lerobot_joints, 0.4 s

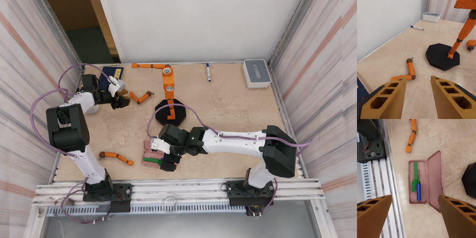R joints 68 90 60 -31 -4 -8, 127 52 118, 10 49 -87, 98 -21 0, 85. L joints 10 106 67 -19 55 51, 429 238 128, 43 -76 -48, -86 -51 3, 44. Camera -171 4 939, 50 -1 -87, -2 -100 0
{"right_j1.pos": 68.5, "right_j2.pos": 89.8, "right_j3.pos": 60.3, "right_j4.pos": -31.0, "right_j5.pos": -4.5, "right_j6.pos": -8.4, "right_grip.pos": 92, "left_j1.pos": 9.6, "left_j2.pos": 105.8, "left_j3.pos": 67.1, "left_j4.pos": -18.7, "left_j5.pos": 54.9, "left_j6.pos": 51.3, "left_grip.pos": 48}

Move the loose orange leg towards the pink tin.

{"right_j1.pos": 68.5, "right_j2.pos": 89.8, "right_j3.pos": 60.3, "right_j4.pos": -31.0, "right_j5.pos": -4.5, "right_j6.pos": -8.4, "right_grip.pos": 92, "left_j1.pos": 7.9, "left_j2.pos": 109.1, "left_j3.pos": 71.1, "left_j4.pos": -21.0, "left_j5.pos": 36.8, "left_j6.pos": 45.5, "left_grip.pos": 48}
